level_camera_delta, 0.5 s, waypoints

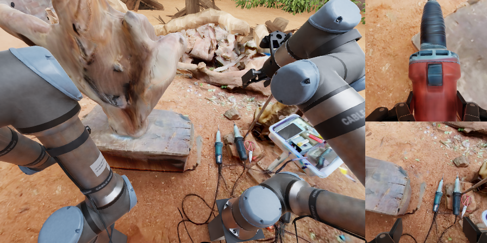R 303 346 515, -6 88 47, 99 -1 14, 88. L -527 755 498, -31 92 25, 62 0 79, 61. Camera 891, 5 74 67, 100 -6 0

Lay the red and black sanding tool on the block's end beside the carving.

L450560660511589507460
